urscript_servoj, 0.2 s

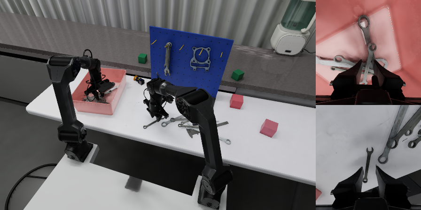R joints 50 122 -90 -3 62 80, 277 22 44, 3 -2 -100, -43 -90 0, 32. L joints 12 112 -69 2 56 117, 327 390 42, -5 3 -100, -94 33 5, 29. Camera -303 -180 765, 66 22 -72, 32 -95 0
servoj([0.8739, 2.1361, -1.5707, -0.0526, 1.0869, 1.3904]) # right
rq_move(172) # right
servoj([0.2175, 1.9476, -1.2006, 0.0314, 0.9751, 2.0472]) # left
rq_move(181) # left

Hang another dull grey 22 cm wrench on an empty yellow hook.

servoj([0.8281, 2.0511, -1.5696, -0.0484, 1.1392, 0.8696]) # right
rq_move(150) # right
servoj([0.2174, 1.9625, -1.1907, 0.0200, 0.9686, 2.0459]) # left
rq_move(186) # left
